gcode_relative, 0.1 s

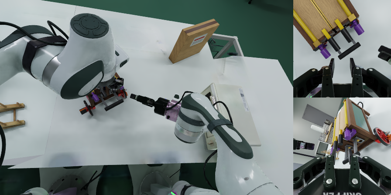R 449 -57 246, 42 86 -28, 28 -42 -87, 33. L 445 65 316, 13 -2 -99, -3 -100 2, 35. Camera 150 11 868, 43 -18 -89, -2 -98 19

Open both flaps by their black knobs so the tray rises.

T1 G91 G1 X4.5 Y13.0 Z-3.4 A0.0 B0.0 C0.0 S33.1
T2 G91 G1 X3.6 Y4.0 Z0.1 A-1.0 B1.2 C2.3 S35.3
